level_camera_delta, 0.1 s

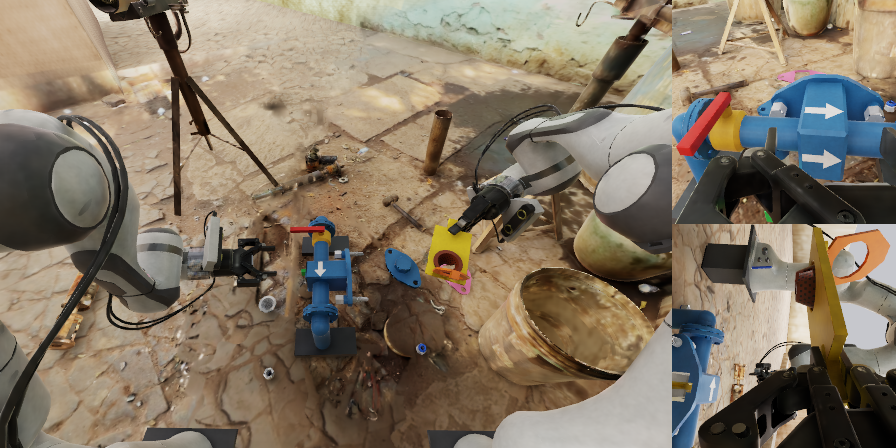R 282 488 385, -80 9 -59, -4 -99 -9, 13. L -180 636 397, 94 28 21, 20 7 -98, 79. Camera 919, 0 76 64, 100 1 0

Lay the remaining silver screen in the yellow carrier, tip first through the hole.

R536498502503482499487 L493521491497504517501
